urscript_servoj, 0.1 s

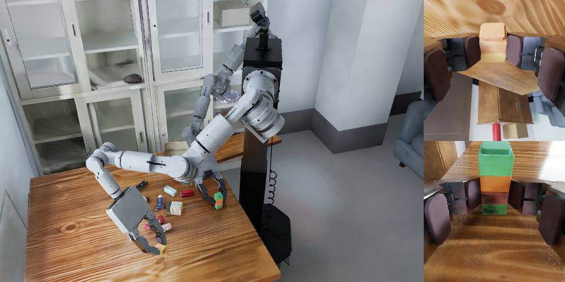R joints -56 107 149 28 -10 47 -138, 161 311 29, -48 79 -38, 86 51 0, 36. L joints -136 -63 130 -53 -42 119 8, 367 670 82, -54 15 -83, -32 -95 4, 36. Torso joints 362. Base. Camera 15 1722 1367, 10 -82 -56, -99 -13 0
servoj([-0.9766, 1.8633, 2.5918, 0.4902, -0.1795, 0.8127, -2.4007]) # right
rq_move(165) # right
servoj([-2.3690, -1.1017, 2.2615, -0.9315, -0.7356, 2.0781, 0.1319]) # left
rq_move(164) # left
set_torso([0.362])
set_base([0.000, 0.000, 0.0000])

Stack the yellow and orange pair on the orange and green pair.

rq_move(166) # right
servoj([-2.3572, -1.0676, 2.2232, -1.0708, -0.8345, 2.1934, 0.2307]) # left
rq_move(166) # left
set_base([0.000, 0.000, 0.0003])
